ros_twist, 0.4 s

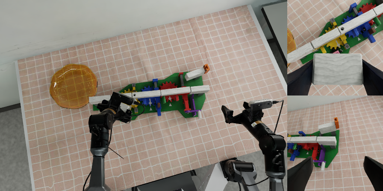R 253 -317 258, 72 3 -69, -8 -99 -13, 91. L 386 141 212, 32 -27 -91, -63 -78 2, 76. Camera 167 97 1180, 25 -7 -97, -27 -96 0

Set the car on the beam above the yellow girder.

right_twist: {linear: {x: 0.000, y: 0.000, z: 0.000}, angular: {x: 0.00, y: 0.00, z: 0.00}}
right_gripper: {position: 0.090}
left_twist: {linear: {x: 0.141, y: 0.130, z: -0.053}, angular: {x: -0.04, y: -0.13, z: 0.76}}
left_gripper: {position: 0.035}
